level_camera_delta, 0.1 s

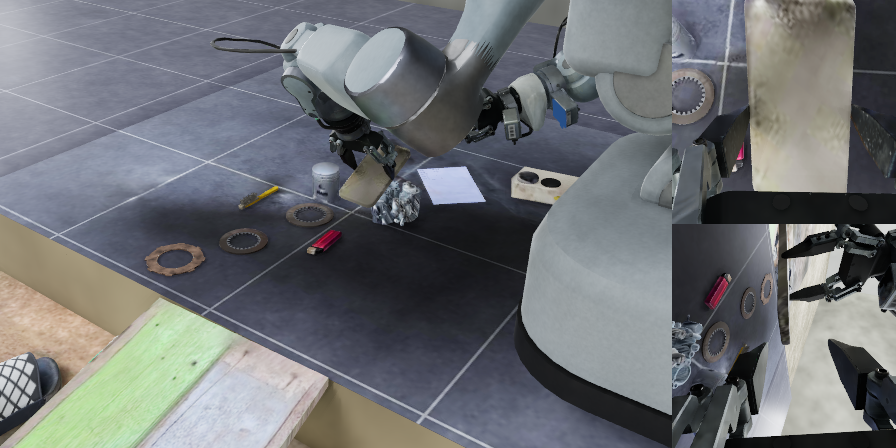R 178 517 1228, -93 27 -23, -21 -94 -27, 47. L 67 564 1158, 32 83 45, 84 -3 -54, 73. Camera 734, 0 50 87, 100 0 0

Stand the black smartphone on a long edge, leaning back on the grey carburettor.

R499500501501499501499 L506493506501498499459
